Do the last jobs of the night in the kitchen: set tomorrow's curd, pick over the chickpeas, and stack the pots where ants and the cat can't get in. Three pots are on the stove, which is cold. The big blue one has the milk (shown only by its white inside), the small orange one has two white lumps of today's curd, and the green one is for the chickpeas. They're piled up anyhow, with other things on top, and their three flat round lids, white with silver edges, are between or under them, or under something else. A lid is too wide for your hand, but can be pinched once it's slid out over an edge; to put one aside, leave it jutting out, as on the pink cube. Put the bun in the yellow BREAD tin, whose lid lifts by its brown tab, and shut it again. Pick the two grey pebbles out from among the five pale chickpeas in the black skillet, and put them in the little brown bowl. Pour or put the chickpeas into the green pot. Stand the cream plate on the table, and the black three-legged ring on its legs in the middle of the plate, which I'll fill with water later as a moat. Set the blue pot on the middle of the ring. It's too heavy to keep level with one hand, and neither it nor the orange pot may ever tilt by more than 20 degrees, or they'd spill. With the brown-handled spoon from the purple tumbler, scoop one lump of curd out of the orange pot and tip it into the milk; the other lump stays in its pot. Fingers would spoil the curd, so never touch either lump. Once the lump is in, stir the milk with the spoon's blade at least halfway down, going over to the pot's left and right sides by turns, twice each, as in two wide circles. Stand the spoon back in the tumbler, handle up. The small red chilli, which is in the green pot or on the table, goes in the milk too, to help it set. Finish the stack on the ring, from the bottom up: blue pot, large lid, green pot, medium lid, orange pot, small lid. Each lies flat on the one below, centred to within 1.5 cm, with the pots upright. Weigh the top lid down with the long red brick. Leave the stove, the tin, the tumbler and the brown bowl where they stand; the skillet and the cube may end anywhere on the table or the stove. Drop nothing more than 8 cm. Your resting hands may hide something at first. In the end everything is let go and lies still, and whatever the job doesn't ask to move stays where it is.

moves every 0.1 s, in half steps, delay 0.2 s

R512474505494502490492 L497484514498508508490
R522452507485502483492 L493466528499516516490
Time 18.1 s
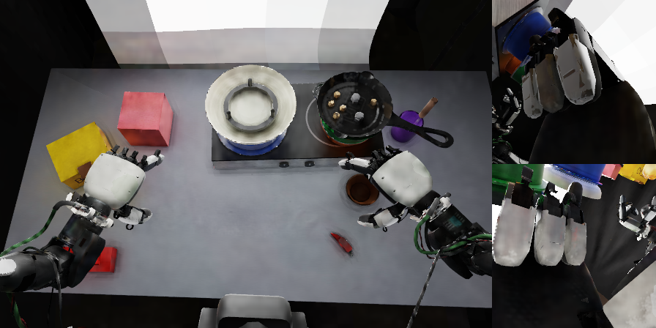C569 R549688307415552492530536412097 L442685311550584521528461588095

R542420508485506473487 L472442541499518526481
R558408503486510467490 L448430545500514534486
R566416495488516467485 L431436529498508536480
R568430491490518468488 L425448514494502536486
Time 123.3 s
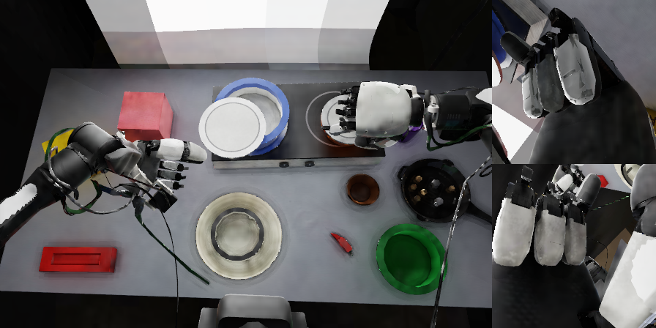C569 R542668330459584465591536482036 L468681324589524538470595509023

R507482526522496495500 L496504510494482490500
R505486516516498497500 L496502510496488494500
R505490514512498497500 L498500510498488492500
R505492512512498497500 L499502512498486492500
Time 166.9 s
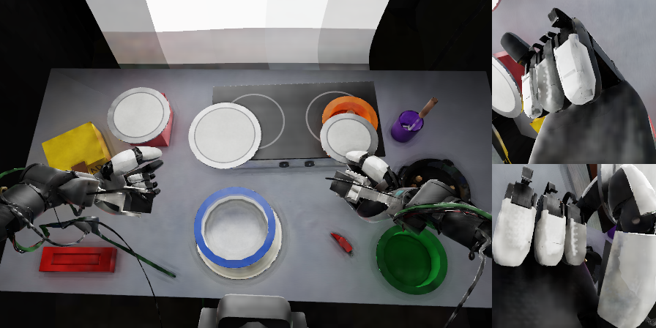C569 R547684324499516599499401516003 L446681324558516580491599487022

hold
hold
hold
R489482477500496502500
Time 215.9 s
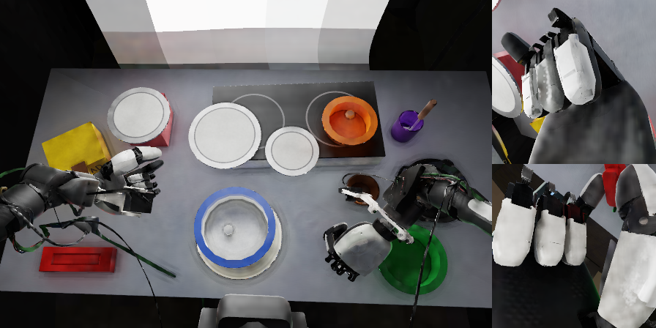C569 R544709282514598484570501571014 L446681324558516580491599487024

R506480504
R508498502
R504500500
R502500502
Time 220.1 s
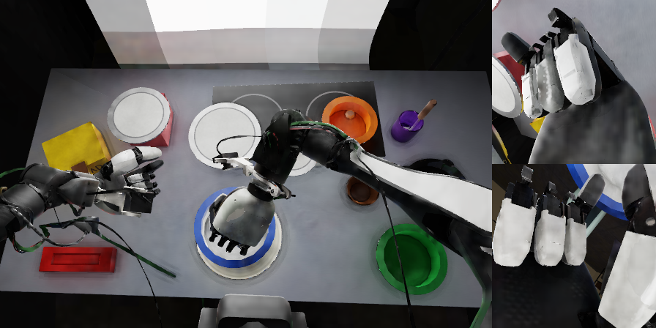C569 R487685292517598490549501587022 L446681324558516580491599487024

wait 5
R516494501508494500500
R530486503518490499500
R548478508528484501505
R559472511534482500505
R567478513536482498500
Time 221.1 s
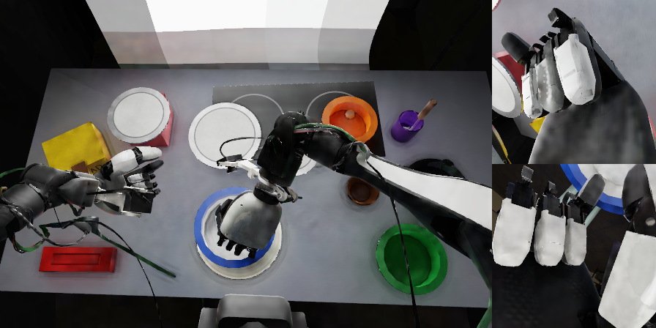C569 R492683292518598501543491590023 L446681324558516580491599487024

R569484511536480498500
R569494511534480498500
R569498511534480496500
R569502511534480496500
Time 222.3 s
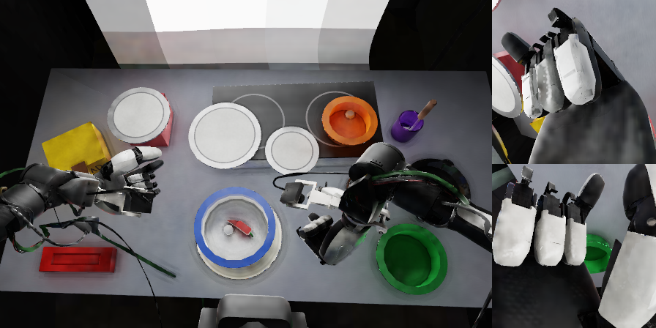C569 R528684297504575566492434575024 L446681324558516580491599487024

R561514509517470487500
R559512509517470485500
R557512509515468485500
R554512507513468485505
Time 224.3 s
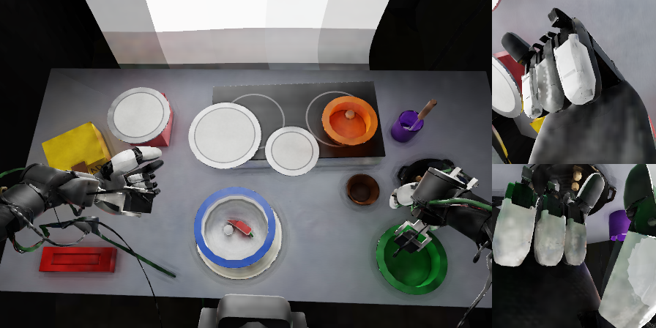C569 R577696303461575554409459491025 L446681324558516580491599487024

R538512508493468476500
R538512508493470476500
R538512508493470476500
R538512508491470474500
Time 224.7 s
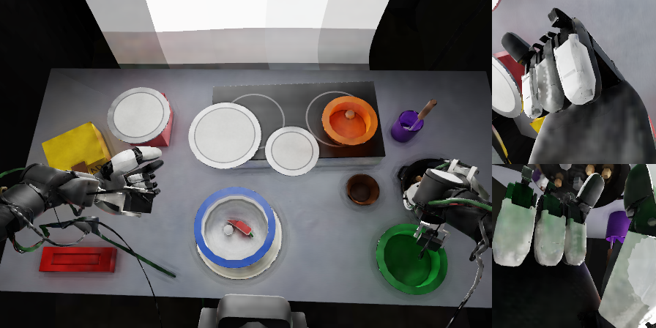C569 R585698304463583541408473472025 L446681324558516580491599487024

R536514508491470474500
R535514510491470476500
R532512508491472478500
R522508507493484484500
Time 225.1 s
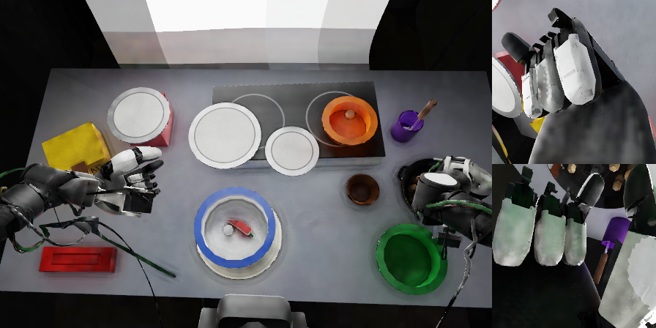C569 R593699305471591530411486456025 L446681324558516580491599487024

R518506503495486486500
R514508503495486488500
R516506503493486488500
R514506503493488488500
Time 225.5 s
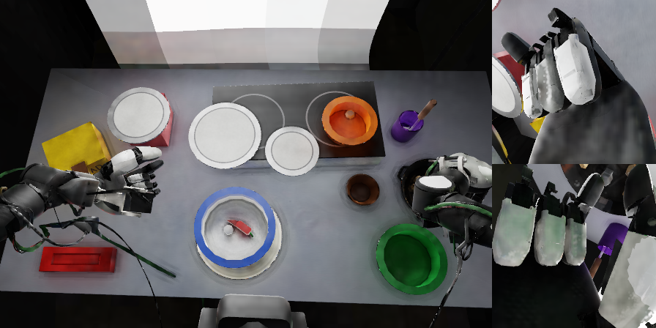C569 R598701305479595522417494445025 L446681324558516580491599487024

R508504504498492492500
R508506504498494494500
R512506503496492492500
R514506503496490490500
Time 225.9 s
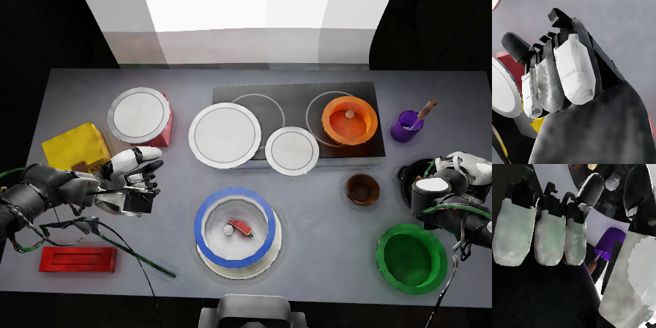C569 R600701306483597518420497440025 L446681324558516580491599487024

R506504502498492494500
hold
hold
hold
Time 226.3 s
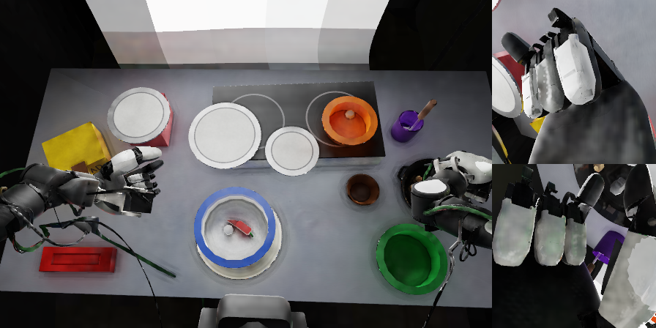C569 R602702306487598516423500436025 L446681324558516580491599487024

hold
R500518500
R500534500
R498526500
R496524500
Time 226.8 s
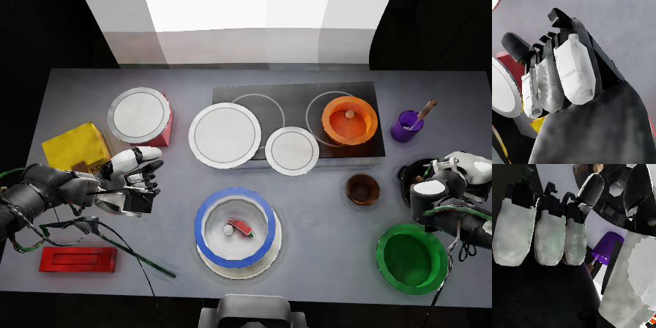C569 R603705306487598516423500436025 L446681324558516580491599487024

R498526502
R502526502
R500518500
R498514500
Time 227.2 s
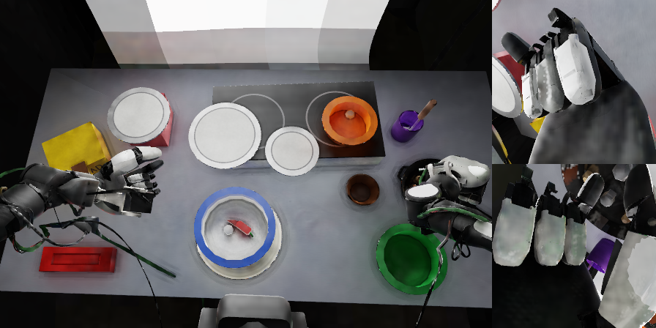C569 R602709306487598515423500436025 L446681324558516580491599487024

R500514500
R500514502
R500516500
R500516502
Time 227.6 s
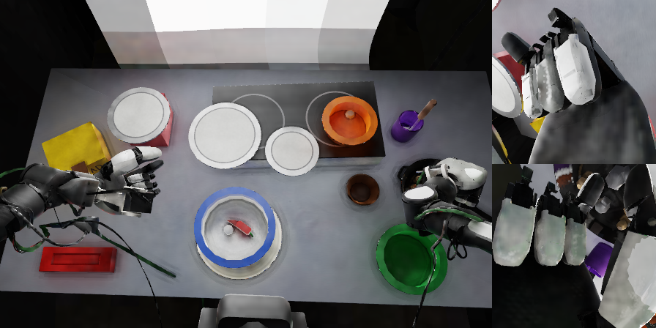C569 R602712306487598515423500436025 L446681324558516580491599487024

R498514500
R498508500
R498504500
R498504500
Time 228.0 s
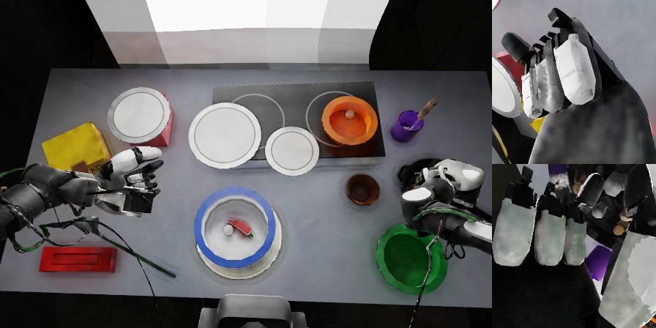C569 R603714307488598515424501435025 L446681324558516580491599487024

R496504500
R496504500
R496504500
R496504498
R496502498
R496502498
R500502506
R503500514
R501502512498500500495
R498502506498500500495
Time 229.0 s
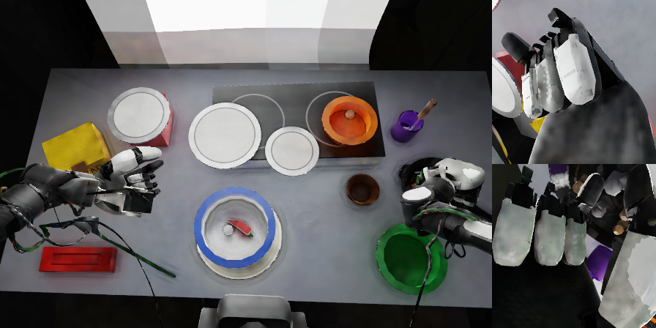C569 R603714308488598515423501436025 L446681324558516580491599487024

R496502502500500502495
R496502500500500502495
R496500500500500502495
R496500500500500500495
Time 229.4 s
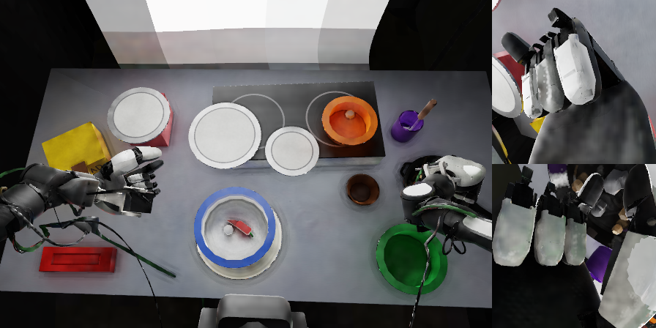C569 R604714309488598515423501436024 L446681324558516580491599487024

R498500500500500500495
R500500500500500500495
R500498500500500500495
R502498500500500500495
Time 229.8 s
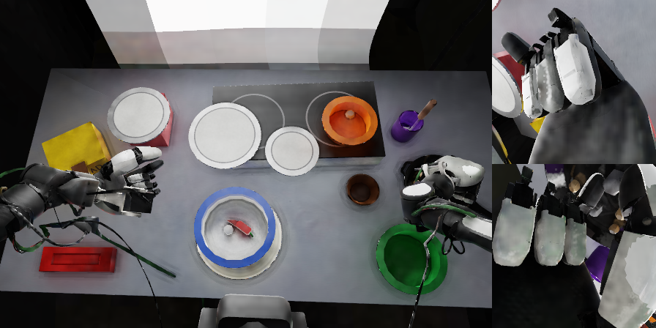C569 R603714308488598515423500436017 L446681324558516580491599487024

R502498500500500500495
R502498500500500498495
R502498500500500498495
R502498500500500500495
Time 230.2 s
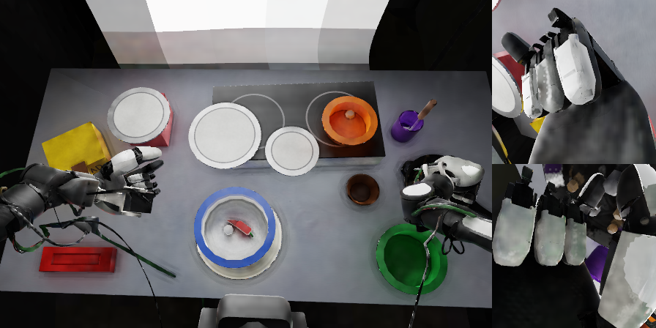C569 R603714308487598515423500436015 L446681324558516580491599487024

R502480500500500500507
R504462500
R504452502
R510446504
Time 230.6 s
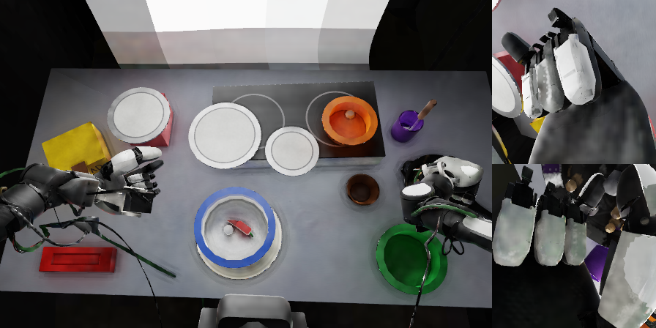C569 R601713308486598513424497435015 L446681324558516580491599487024

R510464504
R508484502
R508494500
R504496500
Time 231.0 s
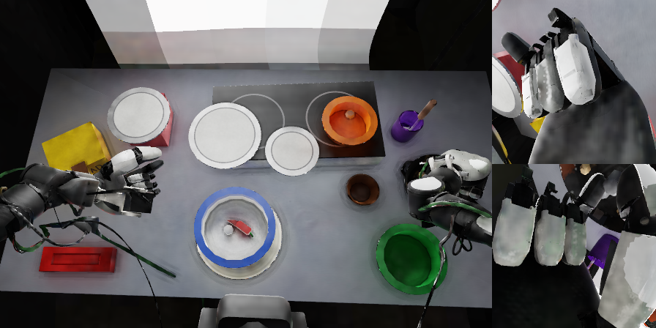C569 R603706309487598515423500436015 L446681324558516580491599487024

R502496500
R504496500
R502498500
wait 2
R474486503502490502500
R446474505504480504500
R452480504504482504500
R452480504504482504500
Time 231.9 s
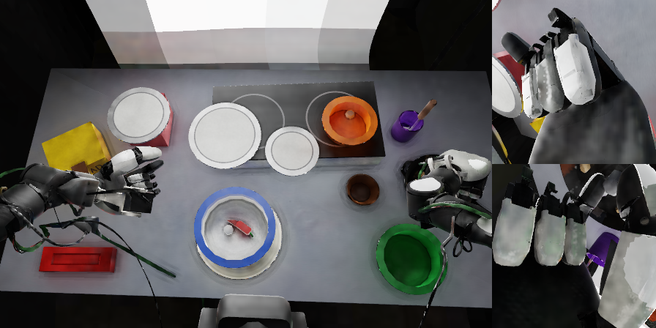C569 R598704309485598514427499431015 L446681324558516580491599487024

R446476507504478504500
R432472509504474506500
R426482508504474508500
R422490508504472508500
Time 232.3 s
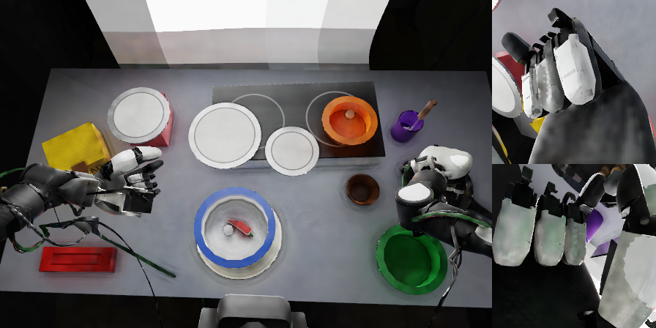C569 R589700310481597514436499423015 L446681324558516580491599487024

R428496505504474508500
R428504505504474508500
R426512506504472506500
R436514505502478506500
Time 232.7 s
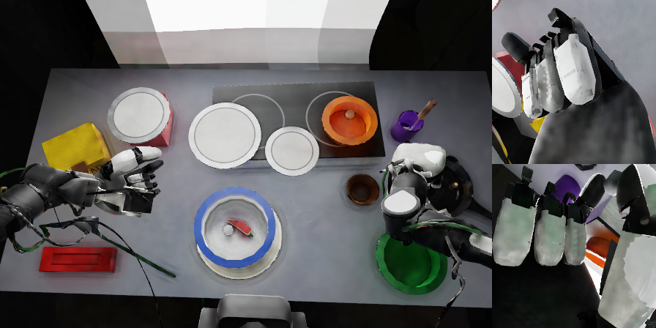C569 R574698311474596513452499412015 L446681324558516580491599487024

R448522503500484504500
R458530504500488504500
R468540504500492502500
R476546505
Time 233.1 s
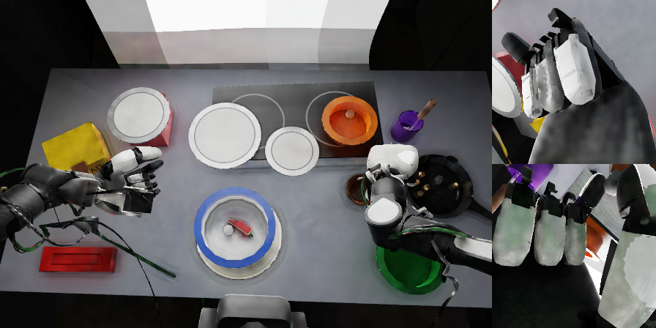C569 R563701312469594511464499407015 L446681324558516580491599487024

R486532503500498500514
R494514502500500500510
hold
R504500502
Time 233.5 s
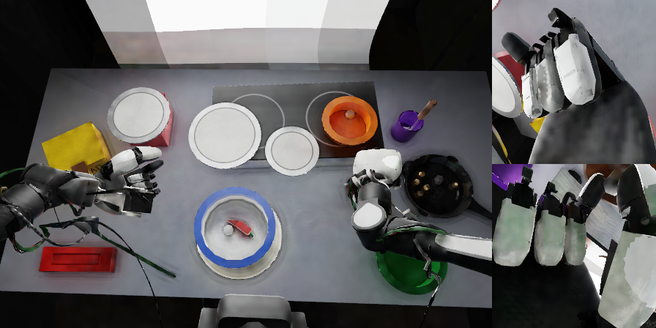C569 R559707313468594510466499406016 L446681324558516580491599487024

hold
R510478500
R516458495
R522444495
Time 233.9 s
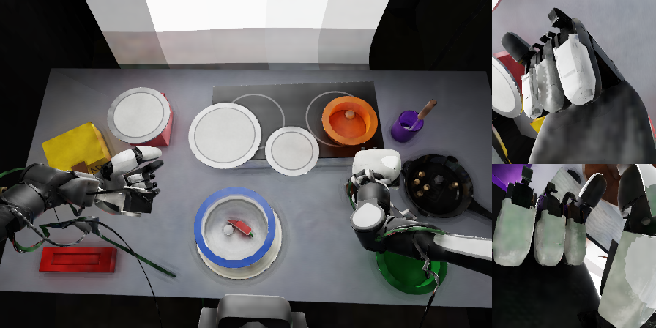C569 R560707313468594510466499406017 L446681324558516580491599487024

R524442495
R516464497
R508484500
hold
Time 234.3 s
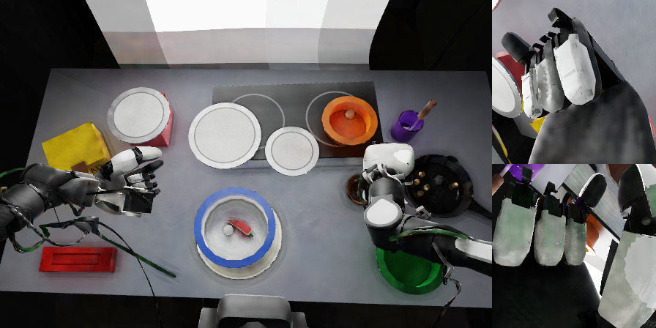C569 R564698312469594511466500406017 L446681324558516580491599487024

R496500496
R496500498
hold
hold
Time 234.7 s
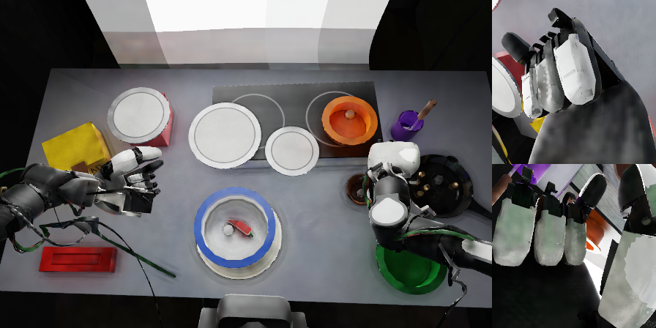C569 R564697312469594512465500406017 L446681324558516580491599487024

hold
R516502503508498496505
R532502508516498491505
R557504511523494483507
R573502516527492477507
R583502516525484475508
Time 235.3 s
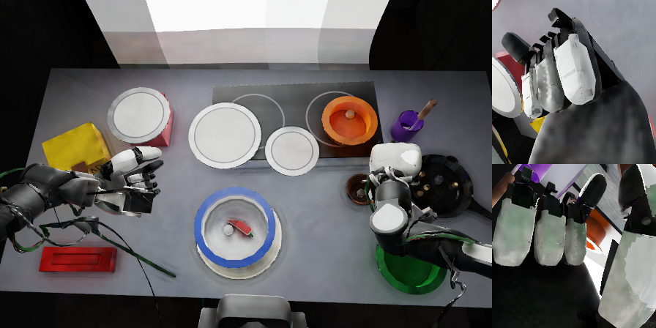C569 R568697314471594520467510406017 L446681324558516580491599487024

R583500518523480475507
R559498511513486481506
R557498513509482484508
R563500519509474482508
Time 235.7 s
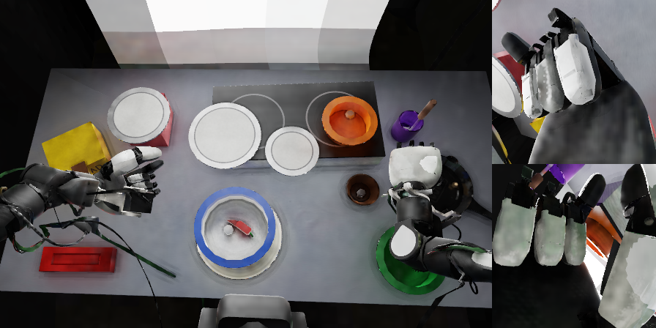C569 R582698316482594530480527406021 L446681324558516580491599487024

R579500518503470476508
R581498518501468476506
R575496518495468478505
R567496517491472478505
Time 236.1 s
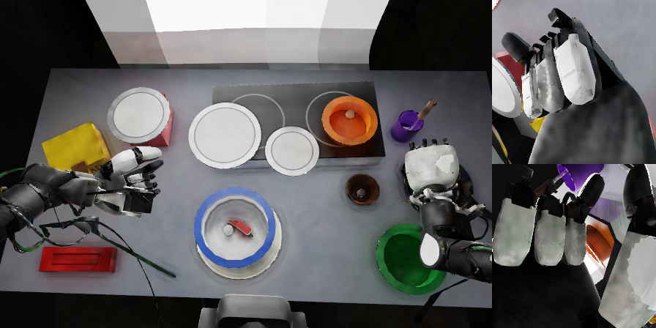C569 R591699319484594531498531405024 L446681324558516580491599487024

R549496514493480484505
R541496512493484488505
R534498508491484488500
R532498508491486488500
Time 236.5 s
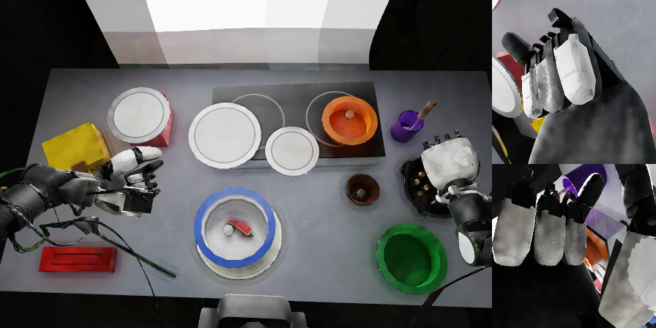C569 R602699322489597523519525405025 L446681324558516580491599487024

R528496509494488492500
R522496507496492494500
R520498505496494492500
R518498505496494494500
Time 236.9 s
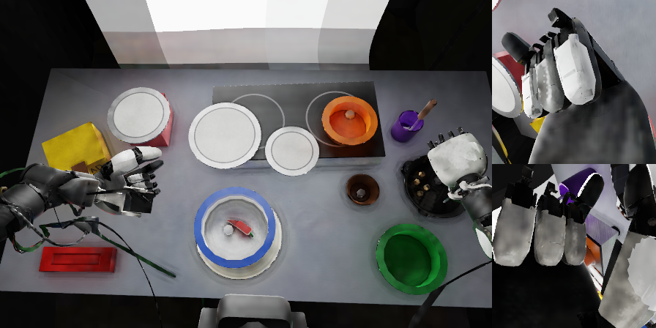C569 R606699323492598517527519406025 L446681324558516580491599487024

R518500505494492494500
R520498505494492494500
R514498503496496494500
R508498502
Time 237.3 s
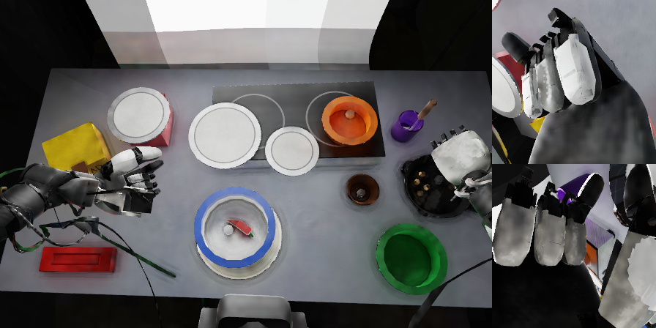C569 R609699324494599513532514406025 L446681324558516580491599487024

hold
hold
hold
hold
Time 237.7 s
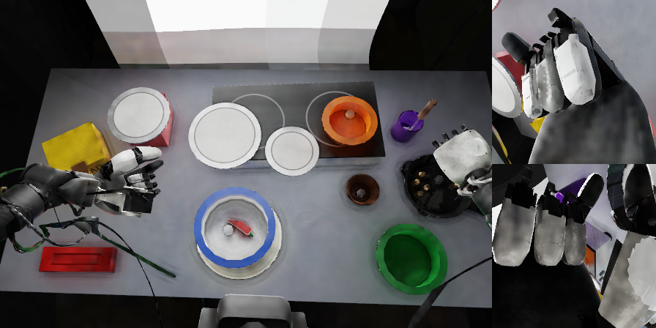C569 R610699323496599512533513406025 L446681324558516580491599487024

R488520493
R475536485
R471538483
R471544481498500506500
R479538487
R486534491
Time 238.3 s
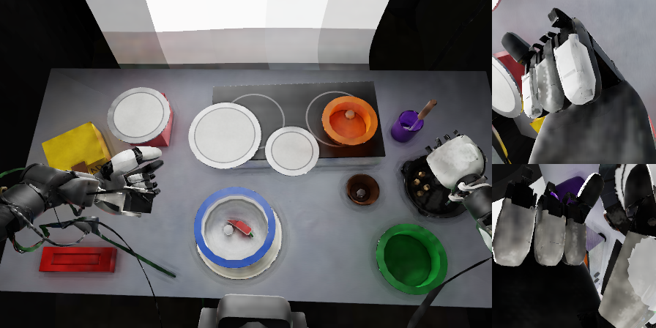C569 R607703322497599513534513407025 L446681324558516580491599487024

R492526492
R496520496
R500518498
R502518500
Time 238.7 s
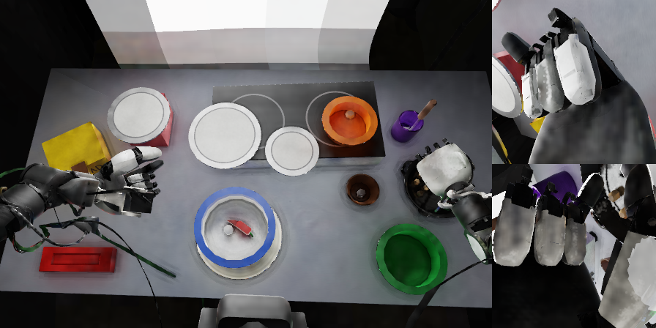C569 R604709320496599512534513407025 L446681324558516580491599487024

R500520498
R500520498
R500520496
R500512498
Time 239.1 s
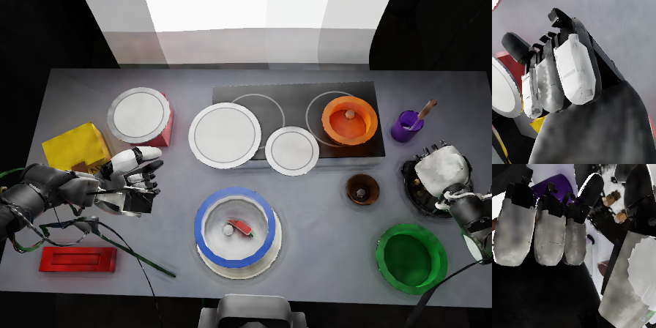C569 R604711321496599513534514407025 L446681324558516580491599487024

R500506498
hold
hold
hold
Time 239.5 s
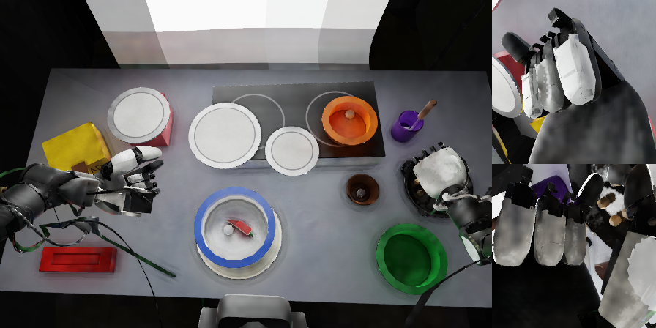C569 R604713321496599513534514407025 L446681324558516580491599487024

hold
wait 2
R502504508
R507506518
R505506512498500500495
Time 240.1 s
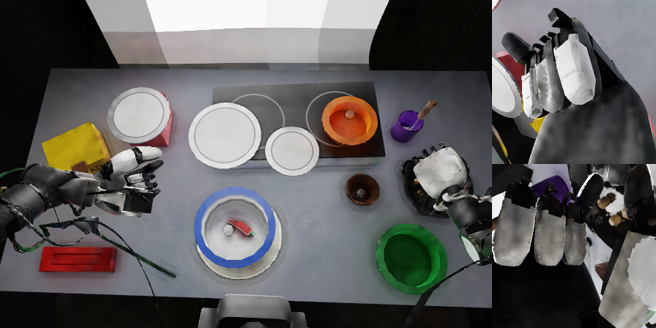C569 R605713321496599514534514407025 L446681324558516580491599487024

R500504502498500500495
R498504498498500500495
R496504498498500500495
R496504498498500500495
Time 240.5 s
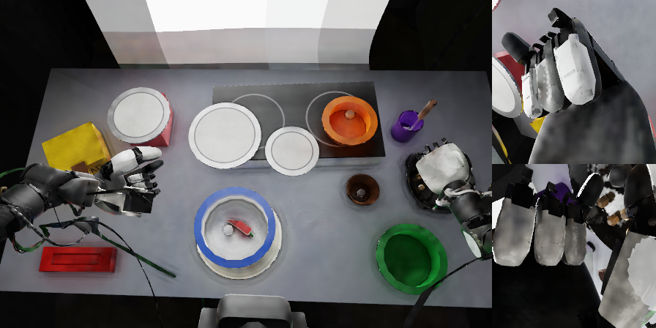C569 R606713323497599514533514407025 L446681324558516580491599487024

R496502498500498500495
R498502498500498500495
R498502498500500500495
R498500500500500500495
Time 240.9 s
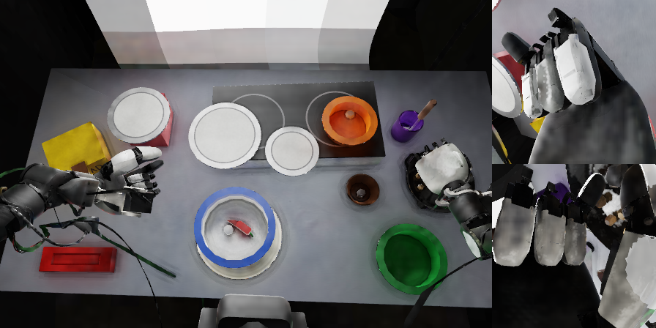C569 R606713323497599513533514407018 L446681324558516580491599487024

R500498500500500500495
R502498500500500500495
R502498502500500500495
R502498502500500500495
